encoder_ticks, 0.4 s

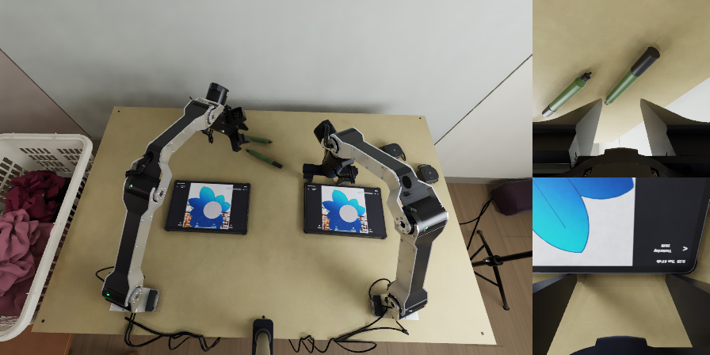R joints 25 122 90 -57 0 26, 372 -189 14, 1 0 -100, 5 100 0, 88. L joints -17 144 124 -41 27 49, 527 77 48, 25 -56 -79, 96 28 11, 47. Camera -4 8 792, 44 0 -90, 3 -100 2
2327,3433,3074,1403,2043,2343,88,1851,3684,3455,1578,2353,2611,47

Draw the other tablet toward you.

2314,3397,3104,1326,2037,2337,88,1851,3684,3455,1578,2353,2611,46
